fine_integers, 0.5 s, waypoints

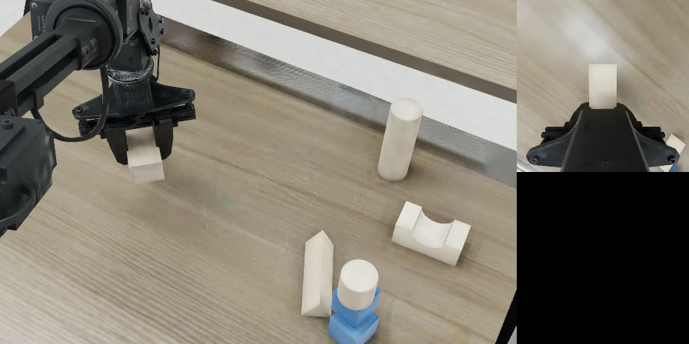R 332 144 79, 0 1 -100, 70 -71 -1, 28. Camera 33 -166 573, 52 33 -79, 53 -85 0
33172,14439,7881,-28984,-11932,-50,2819

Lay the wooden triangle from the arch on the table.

31992,19041,4371,-29759,-9819,-124,1367
